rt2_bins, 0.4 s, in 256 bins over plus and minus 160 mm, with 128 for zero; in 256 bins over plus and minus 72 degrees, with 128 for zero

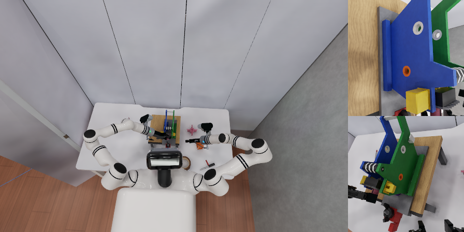R 314 -133 228, 23 57 -79, 34 -80 -49, 35. L 326 22 232, 5 -71 -70, -1 -71 71, 28. Camera -178 -48 1465, 48 2 -88, 6 -100 0

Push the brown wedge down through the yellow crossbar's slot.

0 162 67 82 111 113 119 89 124 149 143 128 128 128 118
